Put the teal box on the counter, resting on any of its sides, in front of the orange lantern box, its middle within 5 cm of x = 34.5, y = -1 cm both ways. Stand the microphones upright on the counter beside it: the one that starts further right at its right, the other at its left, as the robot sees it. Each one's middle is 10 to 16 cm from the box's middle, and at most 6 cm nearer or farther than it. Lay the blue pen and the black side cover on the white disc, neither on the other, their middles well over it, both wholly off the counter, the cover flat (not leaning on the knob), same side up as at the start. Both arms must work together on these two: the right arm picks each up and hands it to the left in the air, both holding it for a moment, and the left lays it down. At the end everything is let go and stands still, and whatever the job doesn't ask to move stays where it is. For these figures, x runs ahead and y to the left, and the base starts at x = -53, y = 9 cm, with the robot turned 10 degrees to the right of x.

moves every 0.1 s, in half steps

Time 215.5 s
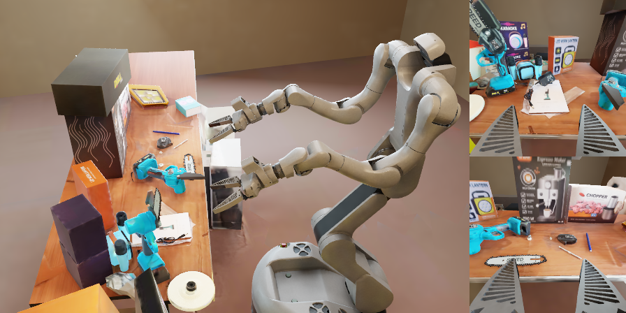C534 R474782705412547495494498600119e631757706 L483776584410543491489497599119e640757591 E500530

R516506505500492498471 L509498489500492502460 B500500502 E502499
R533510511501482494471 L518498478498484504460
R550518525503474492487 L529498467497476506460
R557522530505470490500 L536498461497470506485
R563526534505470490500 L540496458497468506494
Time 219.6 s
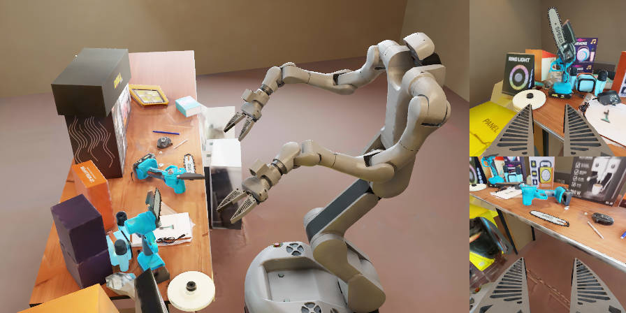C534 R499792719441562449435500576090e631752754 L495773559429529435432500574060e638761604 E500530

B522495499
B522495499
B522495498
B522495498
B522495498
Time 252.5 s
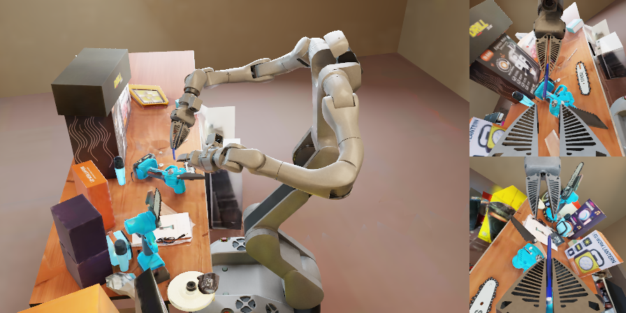C534 R443766651479549415422440485008e538740756 L454762625443551565577560521040e583713540 E500530

R510486456502490504492 L468492533498506504500
R505490474500494504492 L477484517
R505492478 L480490509
R505496476 L482504509
R507496474 L481506511
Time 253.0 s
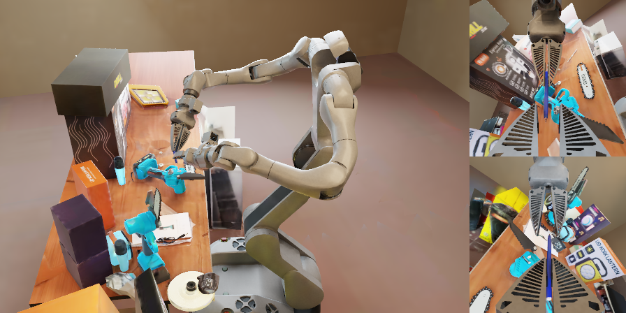C534 R444765645481549415423438482008e536740753 L450763630444551566577561518040e577716542 E500530

R505496478 L482500509
R505496482 L484500507
R505496482 L486500505
R503496482 L486500505
R503498484 L486500505
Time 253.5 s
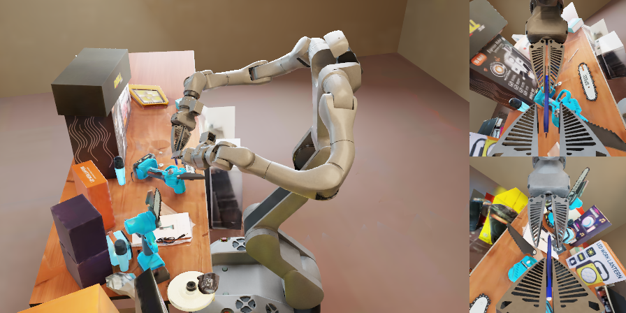C534 R445765642481549415423438482008e536740752 L448765633444551566577561518040e575718543 E500530

R503496486 L486498503
R502496490 L490496500
R502496494 L492496498
R500496494 L494498496
R500496496 L494496496
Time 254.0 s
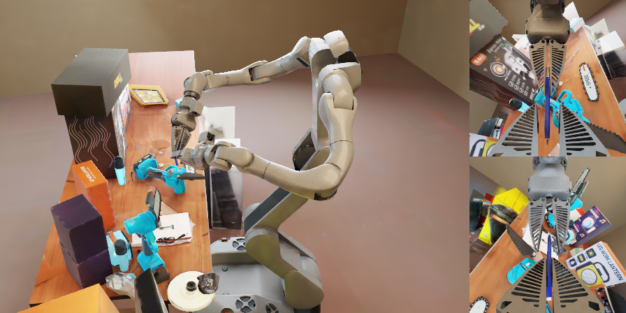C534 R445764641481549415423438482008e536741752 L447765633444551566577561518040e574719543 E500530

R500498496 L496496498
L496496498
L496496498
hold
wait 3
L500500500500500500460
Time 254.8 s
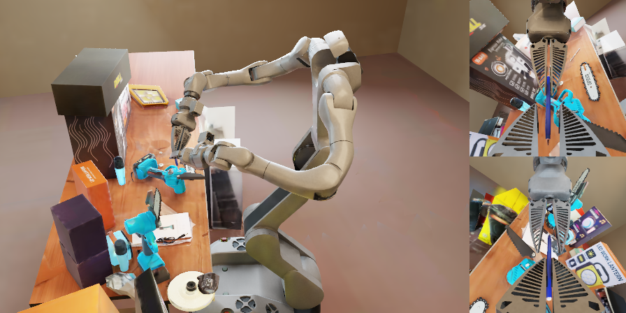C534 R445764640481549415424438482008e536741751 L446765633444551565577561519030e574719543 E500530

L500500500500500500460
L500500500500500500481
L500500500500500500493
L500500500500500500493
L500500500500500500493
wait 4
R500500500500498500540
R500500500500498500540
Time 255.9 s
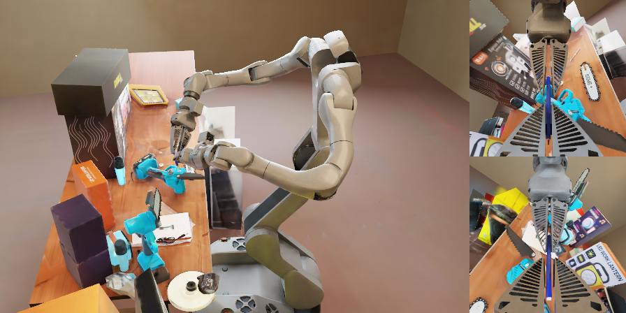C534 R445764640481549415424438482016e535741751 L446765633443550565577561519008e574719543 E500530

R500498502500500500533
R502500500500500500509
hold
hold
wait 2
R503490518
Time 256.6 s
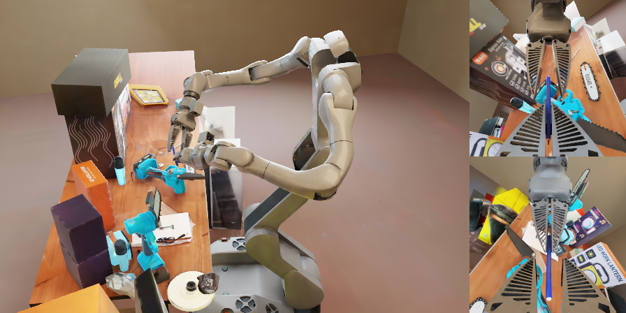C534 R445764641481549415424438481049e536740752 L446765633443550565577561519008e574719543 E500530

R506482534
R510480553498508498540
R509486563496516496540
R505502570492524494540 L508492492
R505514572492528492535 L515486485
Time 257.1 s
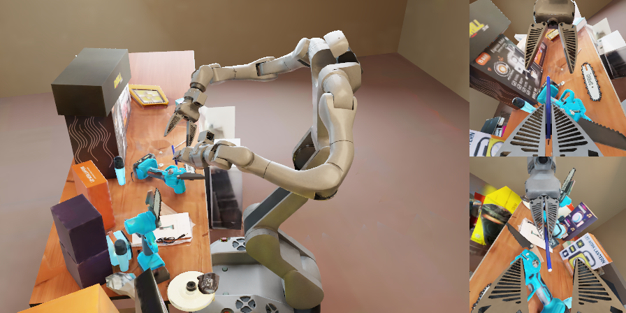C534 R445759655471545416421439494102e545740763 L446763632443550565576562519008e575718543 E500530

R507524572492532490524 L525492473500496500493
R505524572490534492510 L532494463502494498493
R507528572490534490500 L534510458504486494493
R509532570490532490500 L528522453508480494493
R509530568490532490500 L528536453510476492493
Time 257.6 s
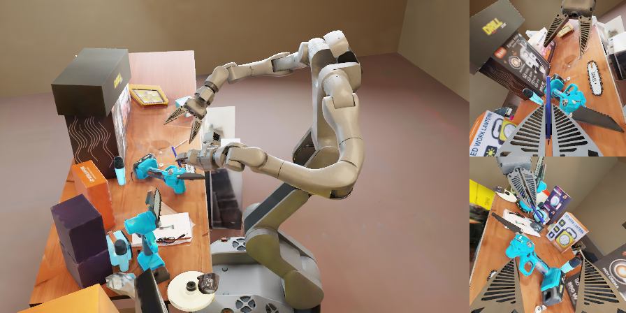C534 R443761673449539423421444523119e563740775 L450758620435547560572562531008e586714540 E500530

R511530569490532490500 L526540453510474490493
R511530569492532490500 L524538453510474490493
R511532569493532488500 L520534453512472493493
R511532567491532488500 L518532453512472493493e557538515
R511532567488532489500e564512499 L518532453512472493493
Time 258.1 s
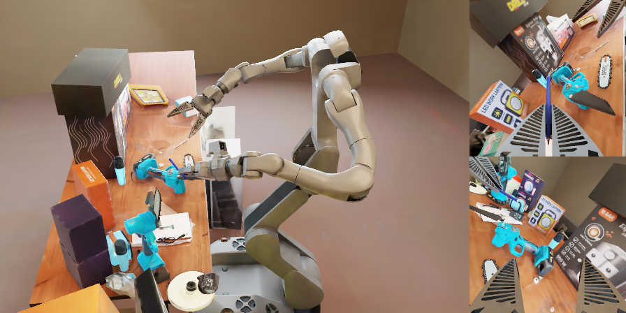C534 R442764691431537438429451550119e579738780 L453763608424545547565555553008e600720542 E500530

R509530564488534489500e563518491 L514526449512470495493
R509530564488534489500 L516526449512470495493
R509526564488532489500 L516526449512472495493
R507524566488532489500 L516524451512472495493
R505522566488534489500 L514522449512472495493
